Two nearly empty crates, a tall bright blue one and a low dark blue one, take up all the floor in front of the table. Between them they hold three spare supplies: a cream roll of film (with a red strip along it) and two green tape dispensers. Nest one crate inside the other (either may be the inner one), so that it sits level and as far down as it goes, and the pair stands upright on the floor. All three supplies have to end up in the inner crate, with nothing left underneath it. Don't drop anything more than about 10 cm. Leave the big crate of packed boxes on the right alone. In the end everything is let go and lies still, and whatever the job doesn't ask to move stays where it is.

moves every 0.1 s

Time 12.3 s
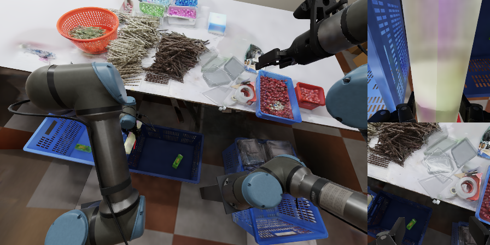C563 R577583346489588546598502519087 L422750339492594465597500477058

L351479482
L368480471499500500490
L410486473
L458493485
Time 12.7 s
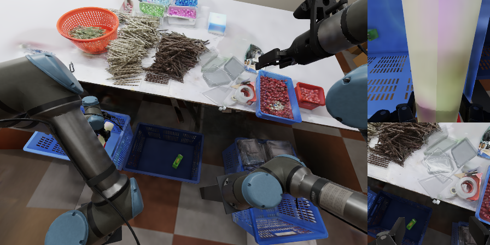C563 R577583346489588546598502519087 L380743330492593465597500477058

L490498495
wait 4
L498504503
L493515509499499500490
L486533518500497500490
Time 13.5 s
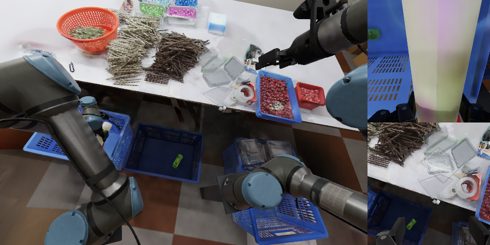C563 R577583346489588546598502519087 L378746332492593465597500478058

L481552524500494500490
L477568527501493500490
L476582528500492500490
L477594524500491500490
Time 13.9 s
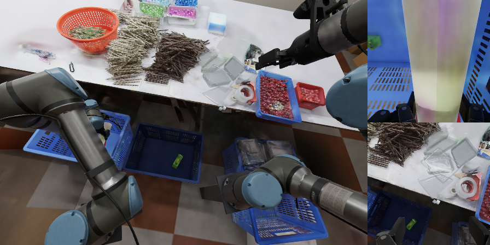C563 R577583346489588546598502519087 L369770342495593465599500486058

L480604519500490500490
L484609511501489500490
L489611503501490499490
L495608495500490499490
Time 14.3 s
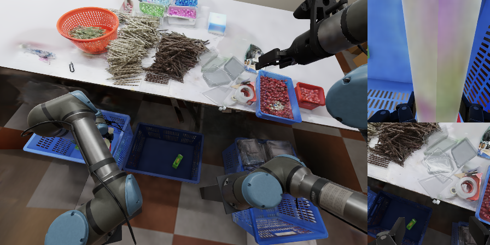C563 R577583346489588546598502519087 L364809346499594466600500499058

L500600489500491500490
L505589484500491500490
L508574482500493500490
L507555485500495499490
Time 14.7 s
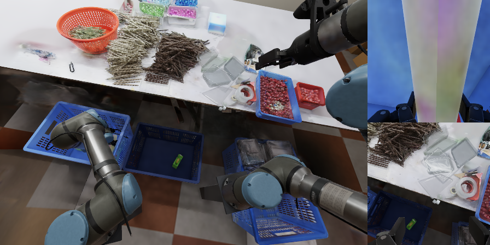C563 R577583346489588546598502519087 L365839342503594466600500509058

L506535488500497500490
L503516493
L501505497
hold
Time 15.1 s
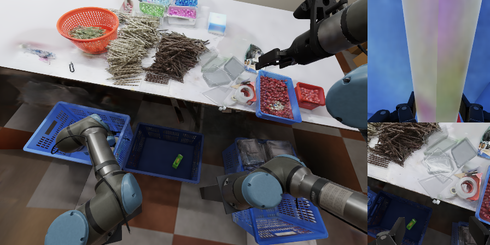C563 R577583346489588546598502519087 L366845340503594466599500510058

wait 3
L501506499
L501511500
L501511500
L500510500
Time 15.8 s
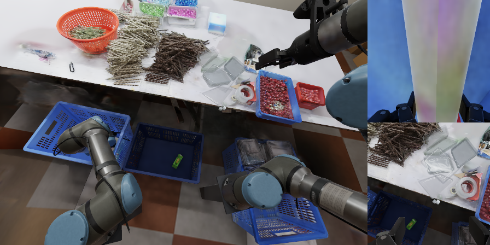C563 R577583346489588546598502519087 L366848339503594466599500511058

L500510500
L500508500
L501506500
L501504500
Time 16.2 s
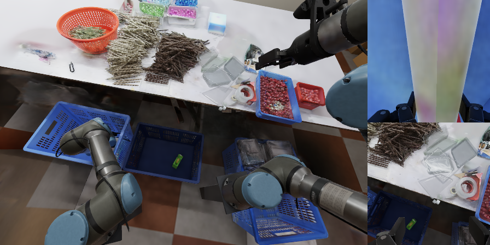C563 R577583346489588546598502519087 L366851339503594466599500511058

L501504500
L500503500
L501501500500500500524
L500501500500500500524
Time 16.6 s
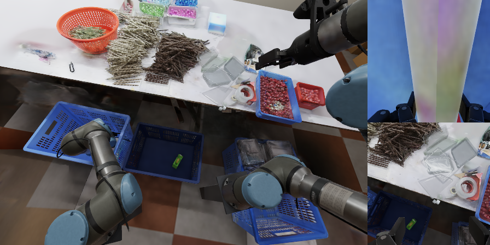C563 R577583346489588546598502519087 L366852339503594466599500511058

L501500500500500499524
L500499501500500500518
L501497500500500500505
L500494500
